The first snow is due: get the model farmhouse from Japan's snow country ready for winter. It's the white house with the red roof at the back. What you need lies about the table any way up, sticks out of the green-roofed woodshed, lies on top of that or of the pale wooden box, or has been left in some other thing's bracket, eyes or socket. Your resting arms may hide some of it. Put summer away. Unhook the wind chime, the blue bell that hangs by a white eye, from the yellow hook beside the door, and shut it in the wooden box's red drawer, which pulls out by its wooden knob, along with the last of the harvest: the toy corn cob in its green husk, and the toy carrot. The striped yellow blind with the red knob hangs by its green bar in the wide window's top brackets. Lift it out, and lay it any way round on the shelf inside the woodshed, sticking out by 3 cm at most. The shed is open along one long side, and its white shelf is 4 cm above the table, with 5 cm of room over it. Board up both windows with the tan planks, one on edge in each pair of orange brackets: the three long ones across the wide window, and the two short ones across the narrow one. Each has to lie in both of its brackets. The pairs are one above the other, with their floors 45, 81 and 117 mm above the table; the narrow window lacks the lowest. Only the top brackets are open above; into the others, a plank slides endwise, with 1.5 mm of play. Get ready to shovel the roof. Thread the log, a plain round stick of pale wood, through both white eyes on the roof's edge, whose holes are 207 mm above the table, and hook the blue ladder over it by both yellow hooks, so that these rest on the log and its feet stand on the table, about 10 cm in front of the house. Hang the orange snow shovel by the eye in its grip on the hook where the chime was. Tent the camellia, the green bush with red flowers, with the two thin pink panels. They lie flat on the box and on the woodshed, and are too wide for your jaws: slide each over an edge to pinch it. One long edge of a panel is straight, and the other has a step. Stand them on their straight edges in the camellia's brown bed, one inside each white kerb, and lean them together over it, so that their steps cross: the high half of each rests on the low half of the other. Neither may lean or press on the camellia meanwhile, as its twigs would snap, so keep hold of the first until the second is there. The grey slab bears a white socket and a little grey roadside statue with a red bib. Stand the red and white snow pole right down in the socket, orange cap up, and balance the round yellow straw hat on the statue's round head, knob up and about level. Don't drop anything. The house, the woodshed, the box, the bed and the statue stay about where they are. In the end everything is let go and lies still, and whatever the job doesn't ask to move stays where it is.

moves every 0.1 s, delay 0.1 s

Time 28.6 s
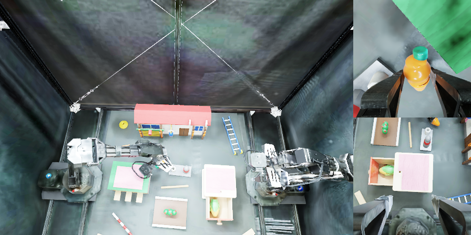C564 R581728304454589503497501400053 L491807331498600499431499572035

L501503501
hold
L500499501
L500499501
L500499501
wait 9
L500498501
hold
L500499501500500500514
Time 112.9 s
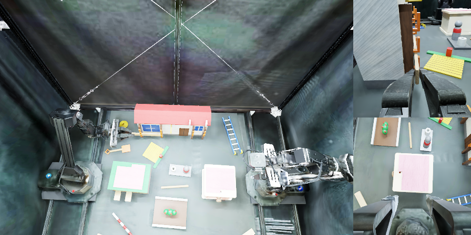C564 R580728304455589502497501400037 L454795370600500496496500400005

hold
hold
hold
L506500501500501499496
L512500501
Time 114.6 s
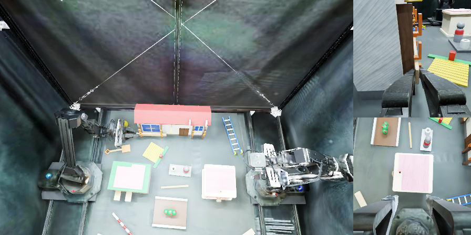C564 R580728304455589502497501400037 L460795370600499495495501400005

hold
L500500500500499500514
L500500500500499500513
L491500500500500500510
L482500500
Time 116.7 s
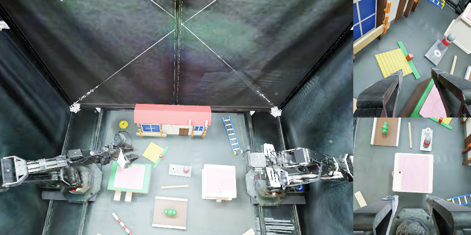C564 R580728304455589502497501400037 L467774336581551530553459426041

L509488457482479505500
L502495448480479511500
L489503441481481518500
L479509440483484523500
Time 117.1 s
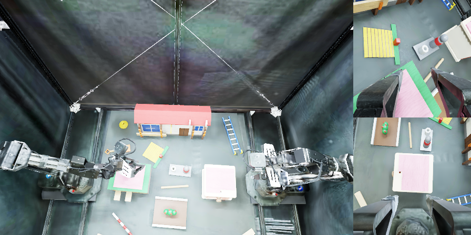C564 R580728304455589502497501400037 L468772319567566534573451453041

L470513442487488526500
L467514443489490527500
L466519445492489529500
L467524447495488531500
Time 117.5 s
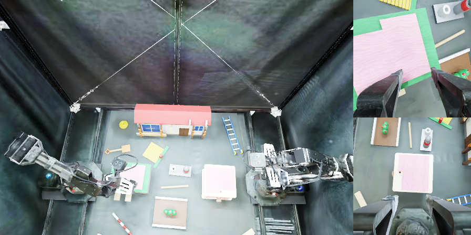C564 R580728304455589502497501400037 L456778298537588529591472470041

L477531461501486526500
L488535473505485520500
L497530487507488512500
L502522495506492507500
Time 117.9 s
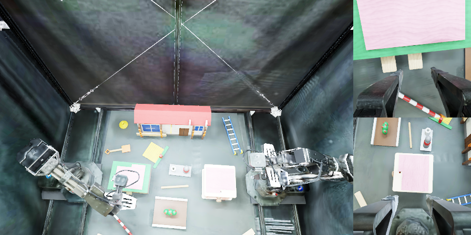C564 R580728304455589502497501400037 L450790287507593535599497487041

L503511499504496503500
L502503501502498501500
L503499500
L502499501
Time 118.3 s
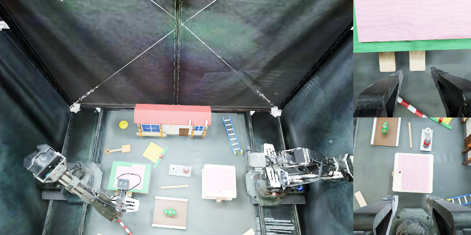C564 R580728304455589502497501400037 L450793287504593538599500490041

L502498501
L502498501
L502498501
hold
hold
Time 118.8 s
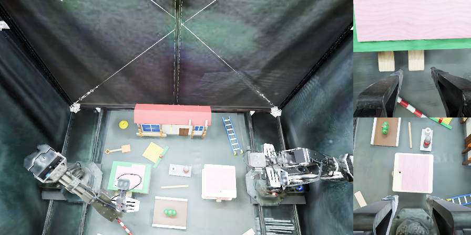C564 R580728304455589502497501400037 L451793287504592538600500490041

hold
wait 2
L500508504
L501517507501500500500
L500521510
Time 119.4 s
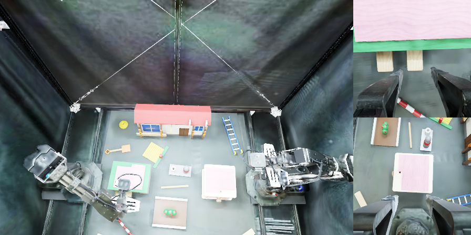C564 R580728304455589502497501400037 L452794287505592538599499490041

L498521512
L497517510
L497514508
L497509506
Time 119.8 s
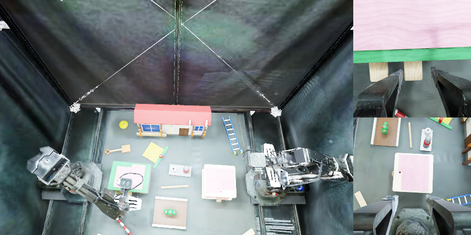C564 R580728304455589502497501400037 L453800289505592538599499490041

L496505505
L496503505501500501492
L495503504501499501492
L495503504501499501484
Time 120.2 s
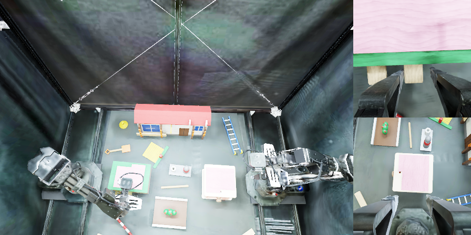C564 R580728304455589502497501400037 L453800290505592539599499490034

L495503504501500501484
L496502503501500501484
L497502502500500501484
L498501501500500501492
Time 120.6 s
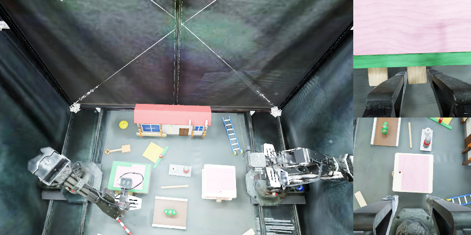C564 R580728304455589502497501400037 L452801290505592539599499490027

L498501501500500501492
L498501501500500501492
L498501501
L498501501
L498501501
L498501501
L498501501
L498501501
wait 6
L498500497
L498499493
L498498489
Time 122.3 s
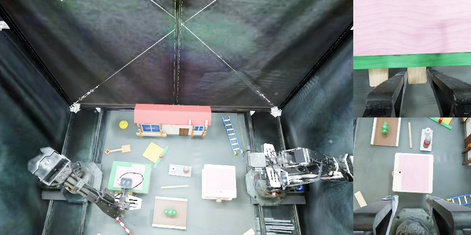C564 R580728304455589502497501400037 L452801290504592540599500490027

L499498485
L500498482
L502498480
L502497479
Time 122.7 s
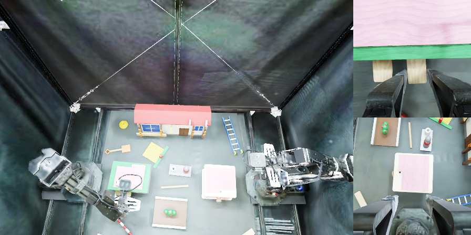C564 R580728304455589502497501400037 L450801288502591541600502491027

L503497479
L504496479
L504496481
L504496481
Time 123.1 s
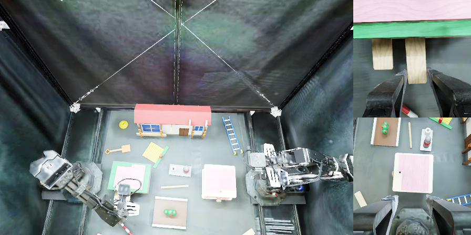C564 R580728304455589502497501400037 L449801283502591540600502491027

L504496480
L504496480
L504496480
L504495481
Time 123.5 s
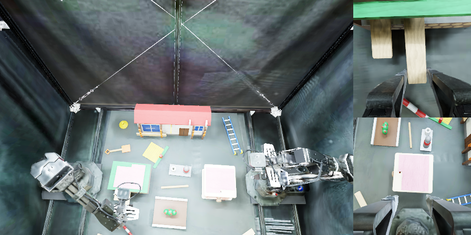C564 R580728304455589502497501400037 L449801279502591540600502491027

L504495481
L503495480
L503496480
L503496480
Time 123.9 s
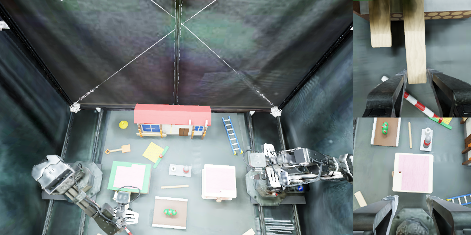C564 R580728304455589502497501400037 L449801275502591541600502491027

L503496480
L503496480
L503495480
L503495480
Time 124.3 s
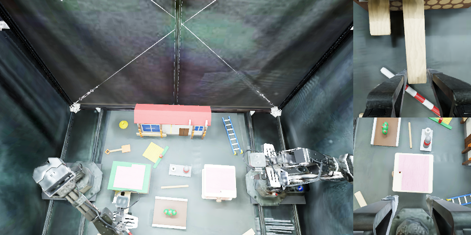C564 R580728304455589502497501400037 L448801271502591541600502491027

L503495480
L503496479
L503495480
L503495480
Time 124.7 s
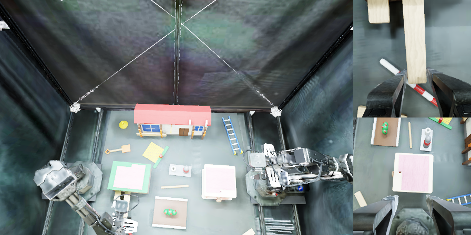C564 R580728304455589502497501400037 L448801266502591541600502491027

L502495480
L502495480
L502495481
L502493483
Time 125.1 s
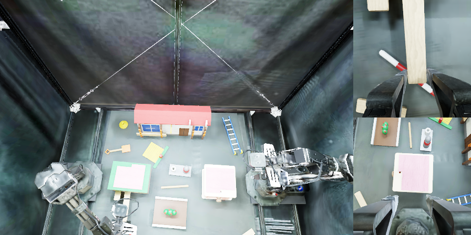C564 R580728304455589502497501400037 L448801262502591541600502491027

L503491484
L503489484
L502487484
L502486484
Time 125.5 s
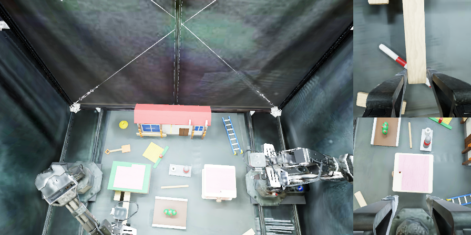C564 R580728304455589502497501400037 L448799260502591541600502491027

L502486484
L502487484
L502488485
L502490487
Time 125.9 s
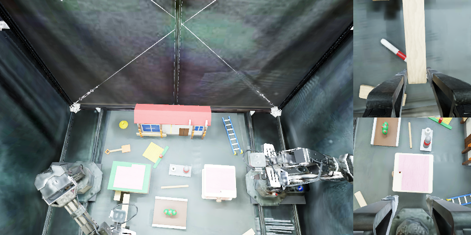C564 R580728304455589502497501400037 L448797257502591541600502491027

L502492490
L502494491
L502494491
L502494491498500498490
L502494491498500498490
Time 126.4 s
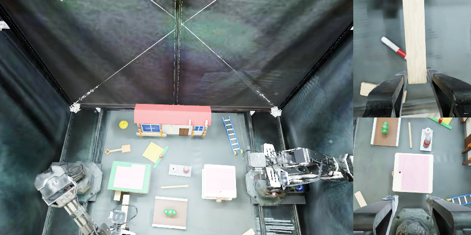C564 R580728304455589502497501400037 L448796256502591541600502491027

L502496494
L501497496
L501498498
hold
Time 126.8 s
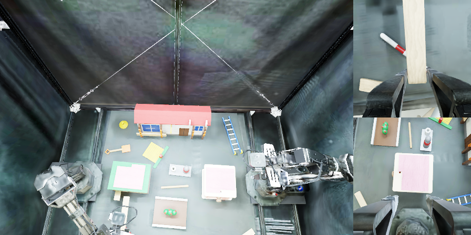C564 R580728304455589502497501400037 L448795255503592540600501491027

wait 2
R492506500495502496500 L503487501501502499490
R483514499491502492500 L506475503502502499490
R467517506482505488513 L526473515508510498490
R455516511475505487513 L544476527515516498490
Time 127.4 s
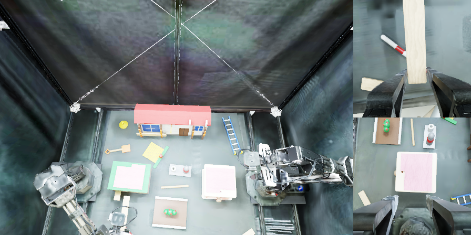C564 R575732304462592494496492400043 L451790255506590543599501485027

R445508519470507488507 L557481536521519498490
R442501521468506490500 L561486542524518499490
R447493526468505490500 L561485544526518501490
R453489532468505489500 L560483545528517502490
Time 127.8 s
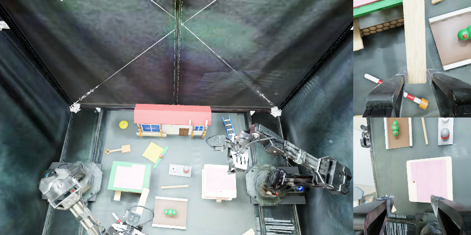C564 R556735312476590463483458411050 L470783267520576561592507462027

R462482527473504490500 L559479545530515504490
R469476519478502491500 L558476545531514505490
R478475507485499494500 L555472545532512507490
R486479501490498496500 L553469546534510508490
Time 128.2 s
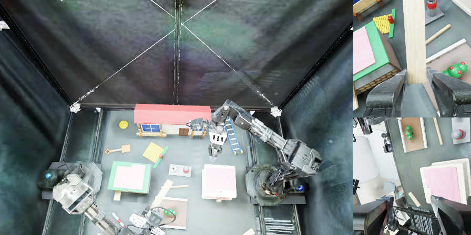C564 R544731320485579441472439425050 L488777280528556578583526451027

R494484499495498500500 L550466545535508509490
R499489498 L547465543535506510490
R501491498 L542464539535503511490
R502491497 L539462537535501511490
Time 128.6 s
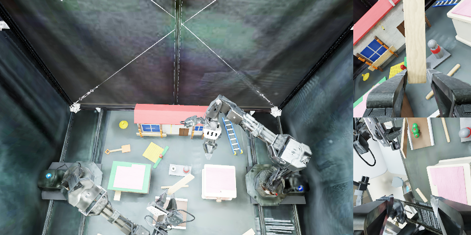C564 R541729321489576436471436429050 L506765295533520592571559462027

R502491497 L535462534535498511490
R502492497 L531463531534496512490
R502493498 L527464528534493512490
R502494498 L523464525534491512490
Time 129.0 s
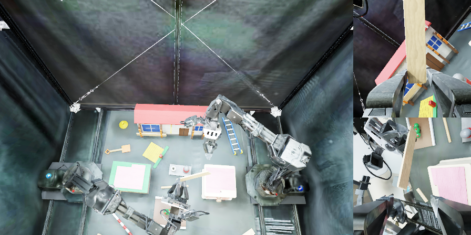C564 R541728320489575435471435429050 L517756303530490595560579489027

R502495499 L520467522533489511490
R502497499 L517469518532488511490
L514472515531485510490
L511474512531484509490
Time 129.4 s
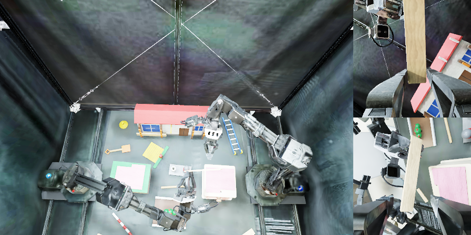C564 R542727320488576436473435429050 L525746310522454586542584534027

L508479509528485507490
L505483507524486506490
L503487504517489504490
L501490503512492502490
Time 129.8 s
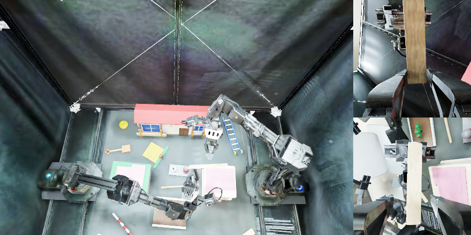C564 R542727320488576436473435429050 L528741312514432572525573564027

L500492503507496500490
L499493503504498499490
L499495503
L500495504
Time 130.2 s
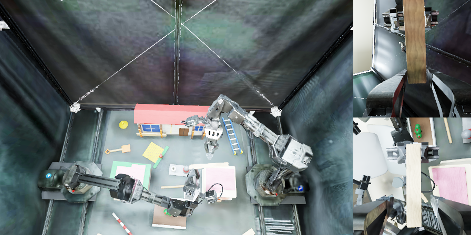C564 R542727320488576436473435429050 L528741312513428568523569569027

L500495505
L499495505
L499496505
L499496502
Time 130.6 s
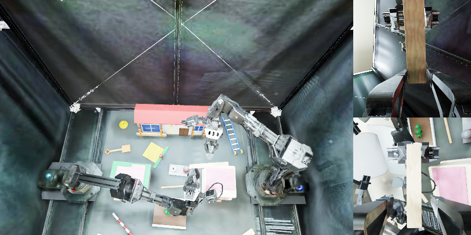C564 R542727320488576436473435429050 L528740312512428568523569569027

L499496501
L500496500
L500497500
L499498500
L499497499
L499498500
L499497500
L499498500
L499497500
L499498500
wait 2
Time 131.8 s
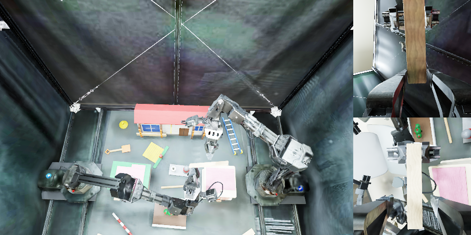C564 R542727320488576436473435429050 L528740313512427568523568569027

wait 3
R499506495499501500500
R499512490
R498517486498501500500
R498518483
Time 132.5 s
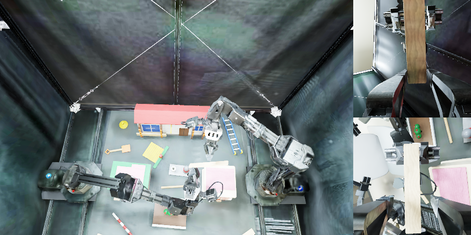C564 R541730318487575435471434430050 L528740313512427568523568569027

R498515484
R498511486
R498508489
R498507492
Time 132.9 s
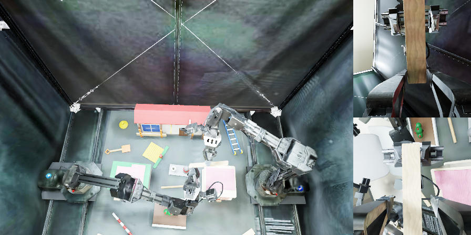C564 R541735314486574434471434431050 L528740313512427568523568569027

R499504494
R500502496
R500500497500500500492
R500500497500500500492
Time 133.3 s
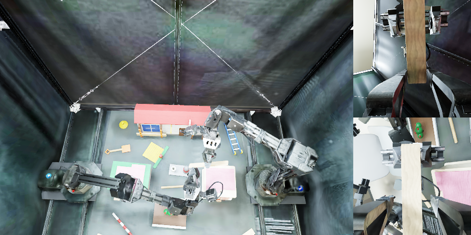C564 R541736313486574434471434431047 L528740313512427568523568569027

R500500498500500500484
R500500498500500500484
R500500498500500500484
R500500499500500500484
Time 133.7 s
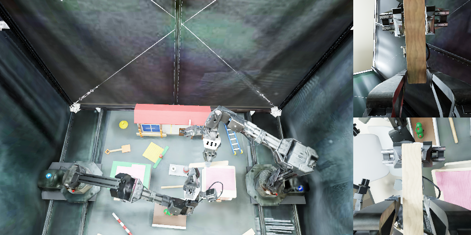C564 R541736313486574434471434431026 L528740313512427568523568569027

R500500500500500500484
R500500499500500500485
R500500500500500500492
R500500499500500500492
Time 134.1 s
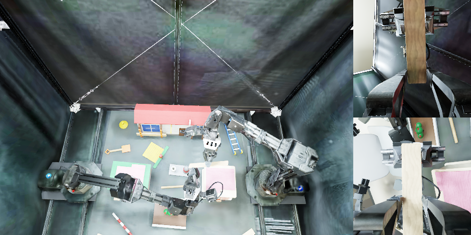C564 R541736313486574434471434431025 L528740313512427568523568569027

R500500500500500500492
hold
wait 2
R489501505502499505490 L500500501500500500514
R479502510504498510490 L500499500500500500514
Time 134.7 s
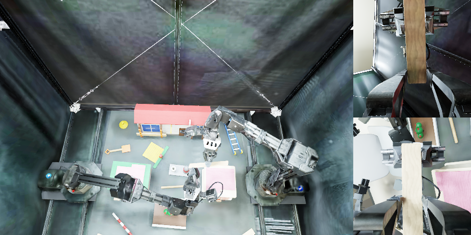C564 R540736313485574435472434431025 L528740313512427568523568569029

R461504518508495518490 L500509493500500500510
R448505525511494523490 L499518484
R441505529513494526490 L496524478498499501500
R438505530515494527490 L495530473496498503500
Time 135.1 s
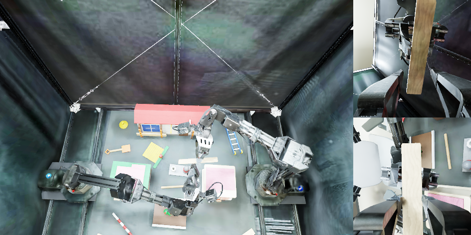C564 R525737319471576442494438422025 L526742310510428568523569569039

R437505531516494527490 L488520484489495509500
R437504531517494527490 L482507496483492513500
R438504531518494525490 L475494507477490517500
R438503531519495525490 L470485512473490519500
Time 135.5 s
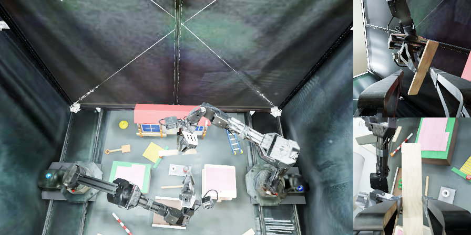C564 R505739329451574453519457412025 L521745308512443581507582557039

R446502526517496521490 L468485513471492521500
R454502523515497518490 L468487512470495522500
R466500518512498513490 L469488511469499522500
R474499515509499510490 L469489511469501522500
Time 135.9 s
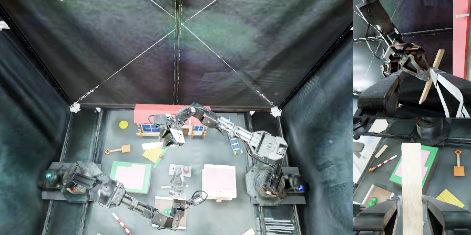C564 R489741336437569463531479407025 L509738313515479597480595524039

R485497509505500506490 L470490511470505522500
R492496506502500503490 L470491510470508521500
R496496504 L470493510470511519500
R497497504 L471496509470513518500
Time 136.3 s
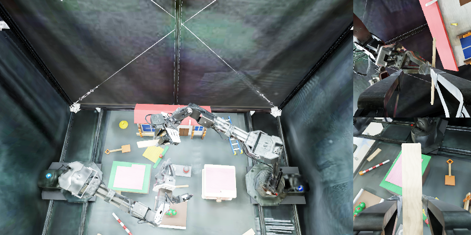C564 R486741338435568465532483407025 L498733318522520595457590491039

R497497503 L471499508470516516500
R498496503 L471501509471518514500
R498497503 L470504511471520509500
R499498502 L470507511472522504500
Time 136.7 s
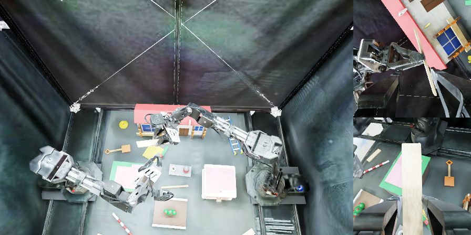C564 R485740338434567466532484407025 L486729321535556575439574472039

R500499502 L470507510474523496495
L470507510476523489495
L471506510481522482495
L473507510485520477500
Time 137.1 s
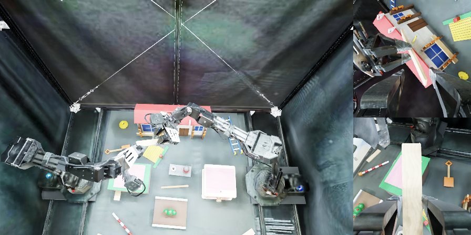C564 R485740338434567466533484407025 L472727326560567543440574468034

L479507507491515476500
L484507506495511476500
L492509503497507483500
L498510503498504489500
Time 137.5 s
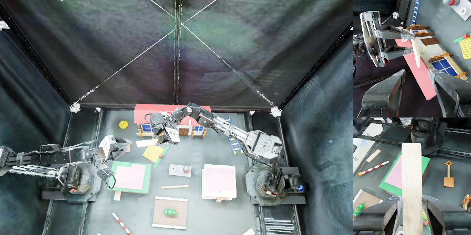C564 R485740338434567466533484407025 L461725330584546528461588471033

L505511501498502496500
L509512499
L510512500498500503500
L511512500499501504500
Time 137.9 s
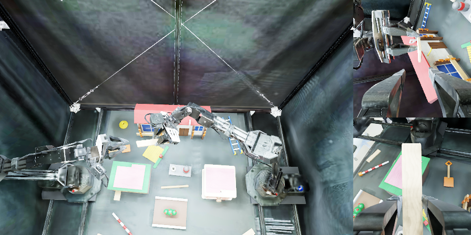C564 R485740338434567466532484407025 L460725330588540526467590471033

L511512499499501504500
L511512500499500504500
L508510500499500503500
L505506499
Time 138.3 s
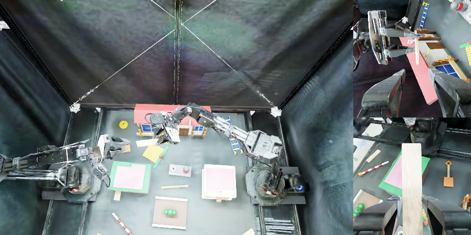C564 R485740338434567466532484407025 L462727330586543526465589470033

L503503499
L502501499
hold
hold
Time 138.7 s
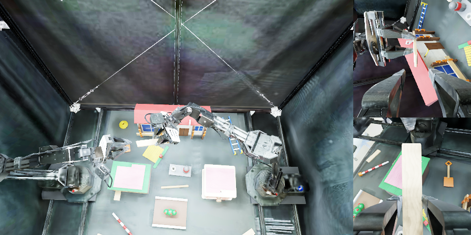C564 R485740338434567466532484407025 L462728330586543526464589470033

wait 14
L508505504
L517509507501501500500
L521511510
L520510510
